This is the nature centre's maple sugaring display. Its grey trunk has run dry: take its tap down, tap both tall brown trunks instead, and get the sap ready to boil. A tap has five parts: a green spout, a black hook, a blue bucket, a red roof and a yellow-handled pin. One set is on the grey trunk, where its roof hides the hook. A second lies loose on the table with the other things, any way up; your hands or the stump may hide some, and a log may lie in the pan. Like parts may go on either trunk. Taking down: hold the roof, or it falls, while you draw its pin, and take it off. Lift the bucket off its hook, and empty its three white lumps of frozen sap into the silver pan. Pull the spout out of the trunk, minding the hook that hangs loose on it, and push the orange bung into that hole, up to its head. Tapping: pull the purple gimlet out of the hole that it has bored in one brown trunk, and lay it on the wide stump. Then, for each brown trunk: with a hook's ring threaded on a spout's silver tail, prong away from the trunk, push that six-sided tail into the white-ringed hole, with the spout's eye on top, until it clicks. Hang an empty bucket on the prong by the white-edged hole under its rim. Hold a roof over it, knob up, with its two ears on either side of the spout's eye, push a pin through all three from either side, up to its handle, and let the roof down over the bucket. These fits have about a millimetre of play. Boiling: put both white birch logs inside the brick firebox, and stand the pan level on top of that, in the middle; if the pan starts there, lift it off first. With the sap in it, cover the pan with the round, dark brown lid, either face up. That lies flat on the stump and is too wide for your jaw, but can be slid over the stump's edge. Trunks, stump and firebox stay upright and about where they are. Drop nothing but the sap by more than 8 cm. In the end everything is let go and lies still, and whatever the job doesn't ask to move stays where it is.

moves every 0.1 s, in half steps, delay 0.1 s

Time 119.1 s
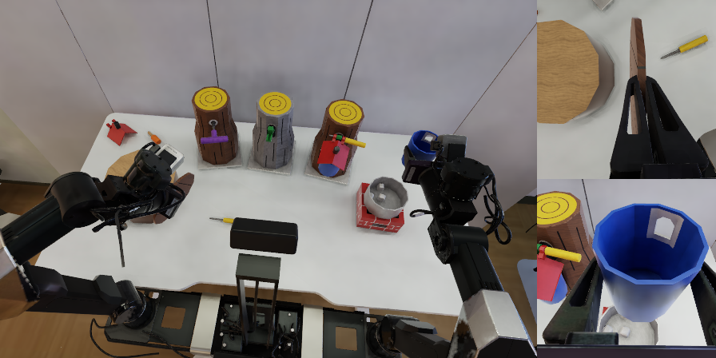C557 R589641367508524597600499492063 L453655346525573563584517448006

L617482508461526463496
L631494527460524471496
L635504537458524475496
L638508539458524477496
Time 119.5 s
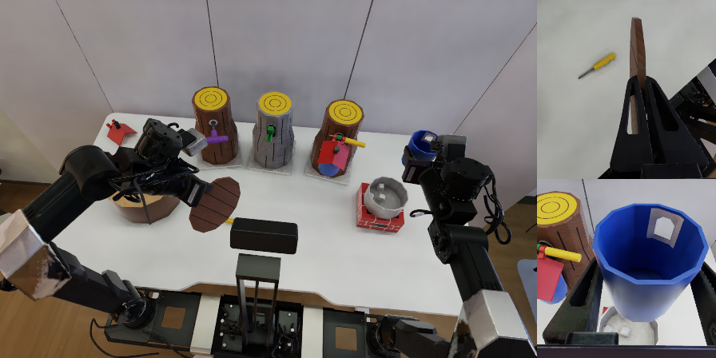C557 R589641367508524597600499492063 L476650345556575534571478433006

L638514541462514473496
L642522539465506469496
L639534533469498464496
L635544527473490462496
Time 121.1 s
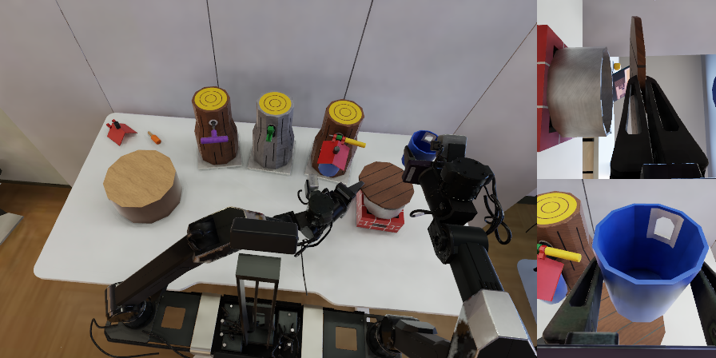C557 R589641367508524597600499492063 L567681368573502568503400500006

L512542497
L506522498
L504512498
L502508498
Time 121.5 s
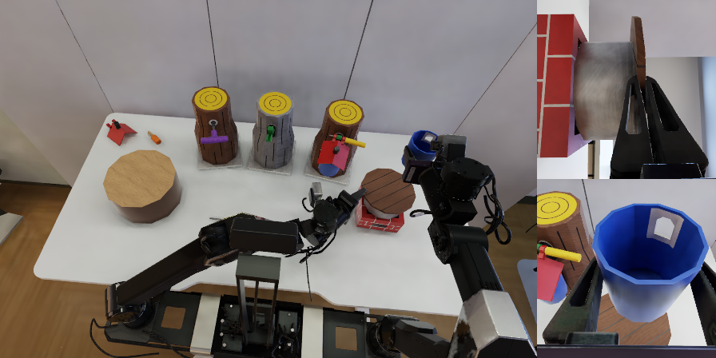C557 R589641367508524597600499492063 L570687368573501569501400500006

L502504496
L502502496
hold
hold
hold
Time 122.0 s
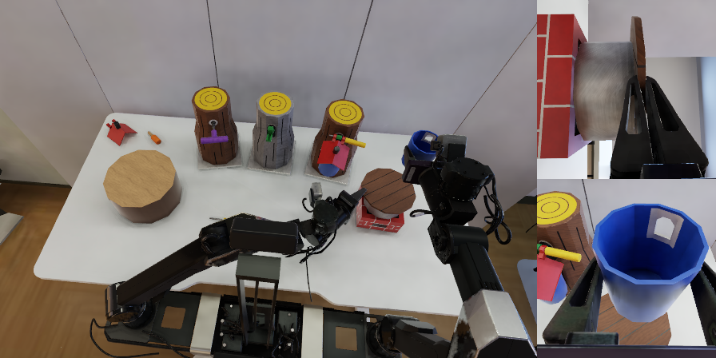C557 R589641367508524597600499492063 L570687368573501569500400500006

hold
hold
L502500498500500500516
L500500498500500500516
L502500498500502500511
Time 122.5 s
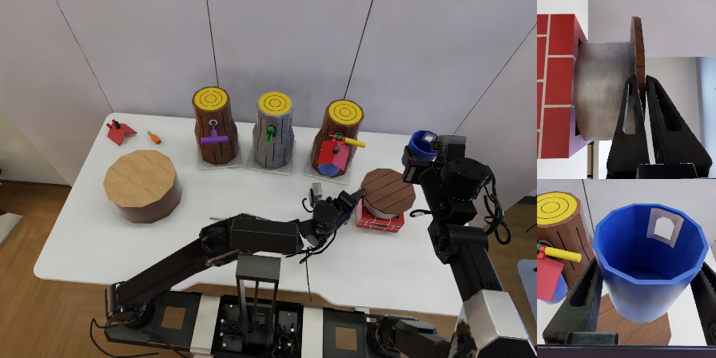C557 R589641367508524597600499492063 L570687368573500569500400500009

hold
hold
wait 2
L487496489
L474492478
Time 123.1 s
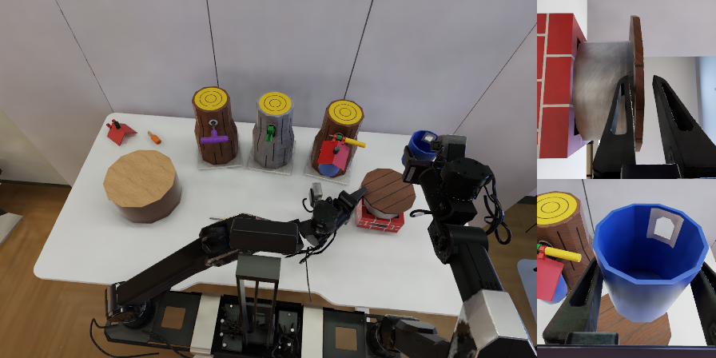C557 R589641367508524597600499492063 L569687368573500568500400500020

L461490463
L454486458
L433482469501498510500
L415474487500496522500
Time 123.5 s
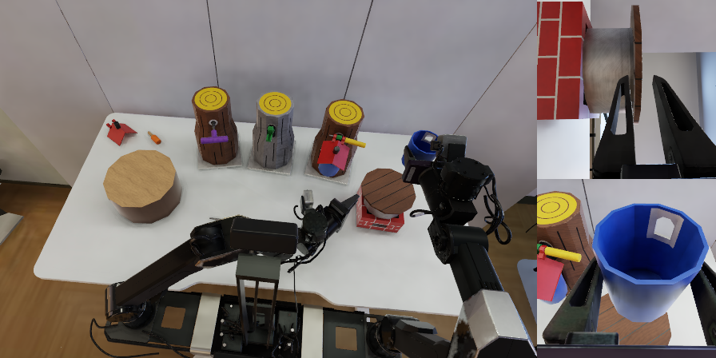C557 R589641367508524597600499492063 L562688361573502568502400501020

L395446515499494536509
L385428538500494546509
L376412550500492546510
L376410550500490546506
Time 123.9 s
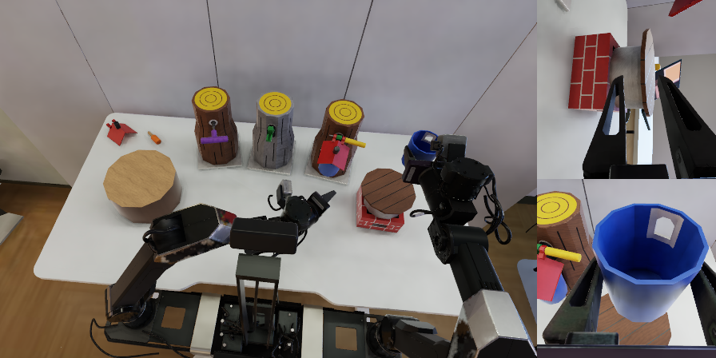C557 R589641367508524597600499492063 L543683363568525569532405502029

L378416548500492548500
L378420548500492548500
L374432551500490550500
L374444553500490552500
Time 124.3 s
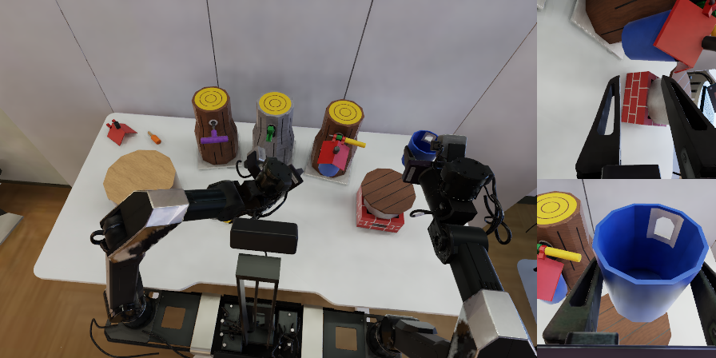C557 R589641367508524597600499492063 L519672371550549571566425505033

L372460555500490554500
L372470555499488556500
L372480553497488558500
L374484555499490558500
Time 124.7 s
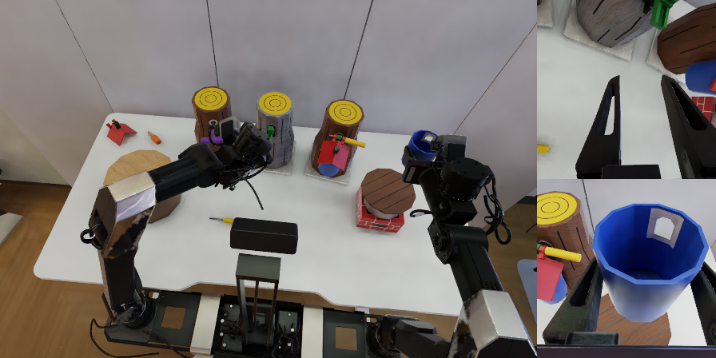C557 R589641367508524597600499492063 L497665379527564572588453509033

L386494552498490552500
L395494545498490548500
L422496532497492534500
L448498524498494522500
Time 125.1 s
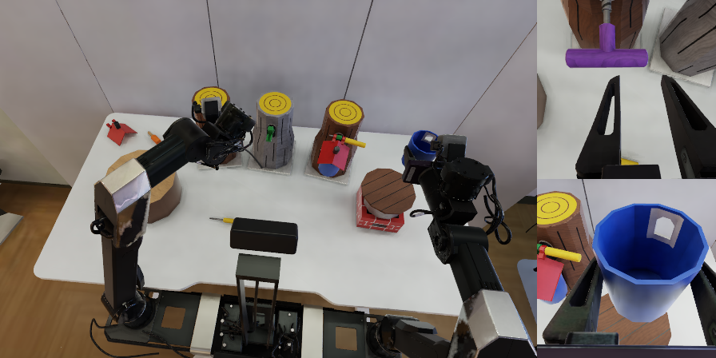C557 R589641367508524597600499492063 L473662389495569572599493514033

L473500514499496512500
L489500507
L496500502
L496500502
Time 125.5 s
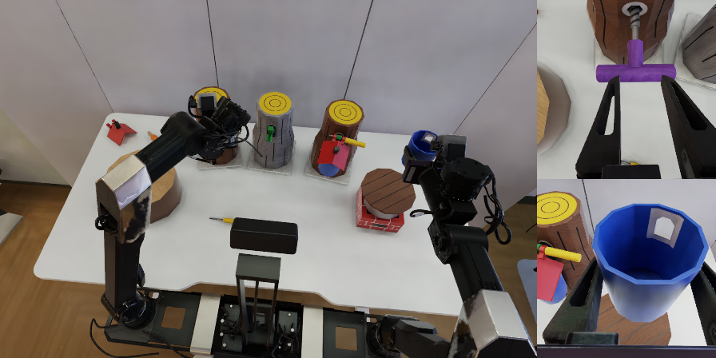C557 R589641367508524597600499492063 L468662391489569572599500516033

L496500502
L496500502
L496500502
L496500502
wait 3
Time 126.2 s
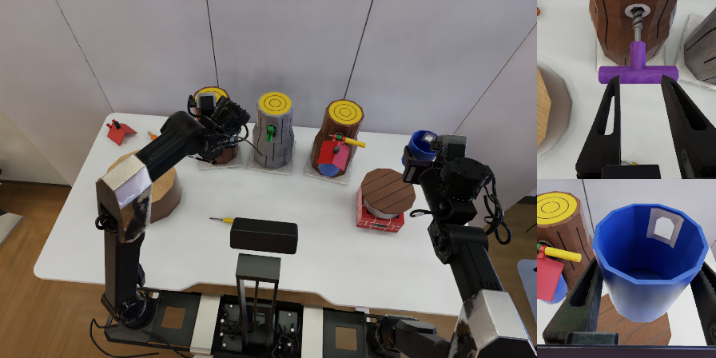C557 R589641367508524597600499492063 L468662391488569572599500516033

hold
L499506508500502498500
L497514516
L496526526
L496536530
L496532526
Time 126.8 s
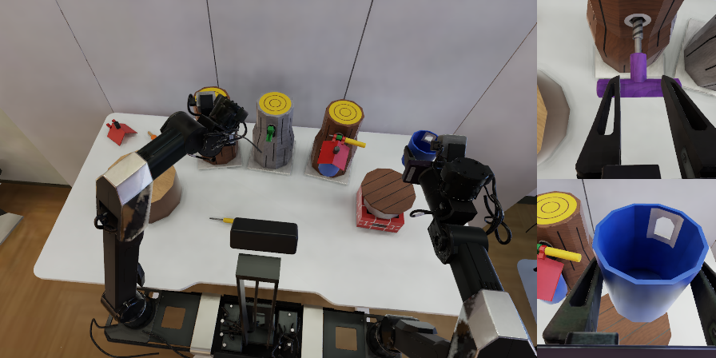C557 R589641367508524597600499492063 L467665395489568572599499516033

L498528520
L499522518
L497520516
L499514510500502500468
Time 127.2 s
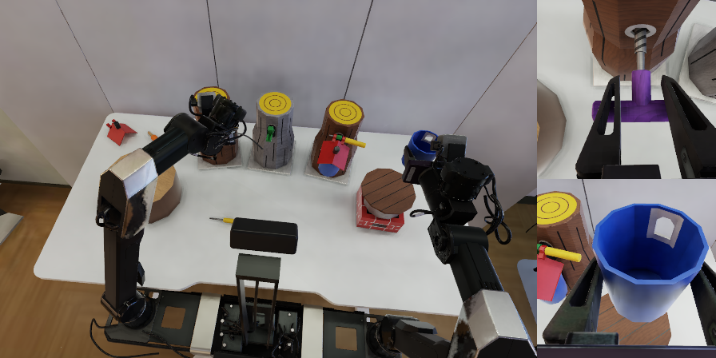C557 R589641367508524597600499492063 L466669399489568572599499516033

L500508504500502500468
L502502500500500500482
L502502498500500500488
L502502498500502500488
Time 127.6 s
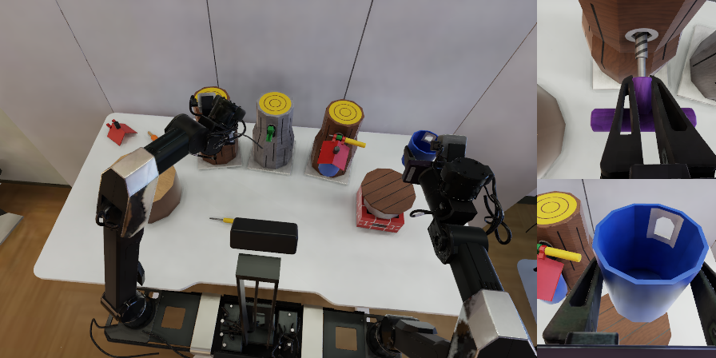C557 R589641367508524597600499492063 L466670400489568573599500515014

L502502498500502500488
L503498488
L504496478
L506498471
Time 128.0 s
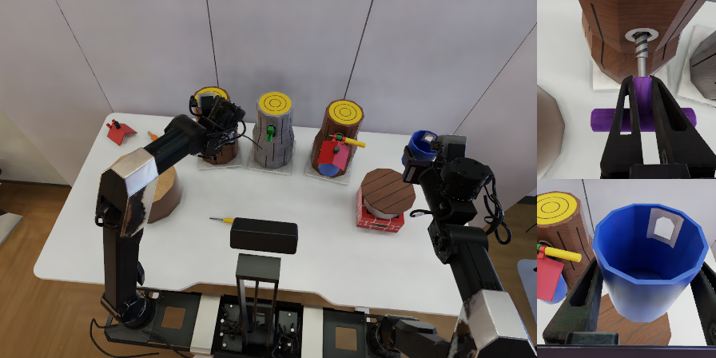C557 R589641367508524597600499492063 L466670400489568573599499516014

L505498467
L506498469
L506500469
L506498469
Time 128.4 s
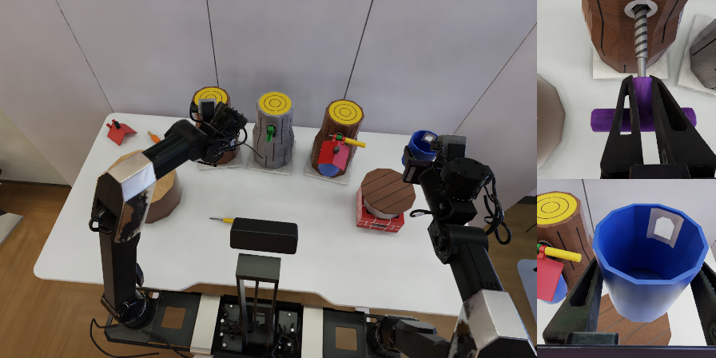C557 R589641367508524597600499492063 L467671395489568572599500515014

L506496471
L504494476
L503496482
L503496484
